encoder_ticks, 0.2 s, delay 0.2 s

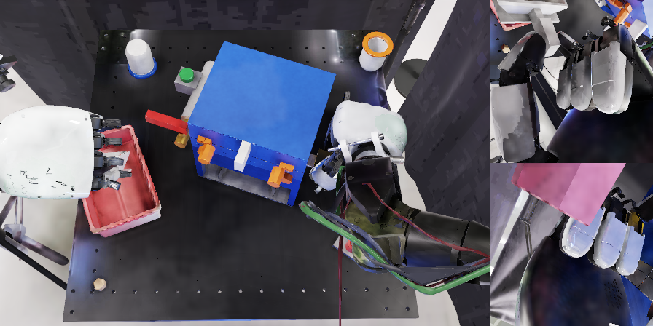R joints -28 -65 46 97 65 -124, 445 -134 54, 24 56 -79, -92 39 0, 23, tips 33 93 70, 33 45 76, 25 75 6, 39 75 -6, 52 74 -22. L joints 7 -37 58 114 -58 -5, 380 179 165, 5 -8 -100, 15 -98 9, 11, tips 24 -85 65, 22 -47 69, 23 -72 9, 39 -70 -3, 56 -67 -12. Camera 149 -8 721, 40 -1 -92, 0 -100 1
1725,1310,2576,3150,2786,642,23,33,93,70,33,45,76,25,75,6,39,75,-6,52,74,-22,2127,1626,2708,3342,1393,1996,11,24,-85,65,22,-47,69,23,-72,9,39,-70,-3,56,-67,-12

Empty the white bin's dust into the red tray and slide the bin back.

1725,1310,2576,3150,2786,642,0,33,93,70,33,44,76,25,75,6,39,75,-6,52,74,-22,2072,1532,2820,3397,1395,1763,0,24,-85,65,22,-47,69,23,-72,9,39,-70,-3,56,-67,-12
